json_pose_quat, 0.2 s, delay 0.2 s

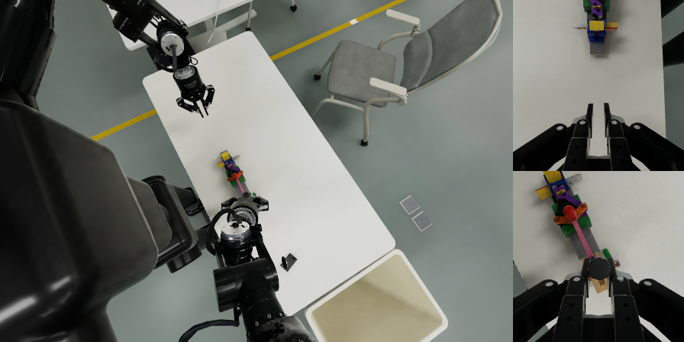R 284 -65 198, 21 38 -90, 90 -43 3, 20. L 284 284 172, -2 -31 -95, -100 1 1, 16. Camera 280 -142 846, 11 21 -97, 89 -46 0
{"right": {"position": [0.284, -0.065, 0.198], "rotation": [0.105, -0.821, -0.526, -0.197], "gripper": 0.020}, "left": {"position": [0.284, 0.284, 0.172], "rotation": [0.115, 0.694, -0.703, 0.106], "gripper": 0.016}}

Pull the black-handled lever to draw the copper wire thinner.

{"right": {"position": [0.282, -0.105, 0.195], "rotation": [0.194, -0.809, -0.495, -0.250], "gripper": 0.005}, "left": {"rotation": [0.115, 0.694, -0.703, 0.105]}}
